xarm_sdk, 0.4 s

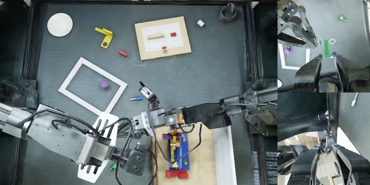R -105 72 179, -21 95 -22, -8 -24 -97, 20. L -130 98 224, 0 -1 -100, -95 32 0, 19. Camera -122 3 857, 20 0 -98, 1 -100 0
right.set_servo_cartesian([-105.2, 72.0, 179.0, -102.8, 7.0, 10.7])
right.set_gripper_position(279)
left.set_servo_cartesian([-130.4, 97.7, 223.8, -179.8, -0.8, -108.9])
left.set_gripper_position(257)

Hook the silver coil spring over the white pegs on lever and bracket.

right.set_gripper_position(203)
left.set_servo_cartesian([-130.9, 97.2, 226.9, -180.0, -2.9, -109.1])
left.set_gripper_position(236)
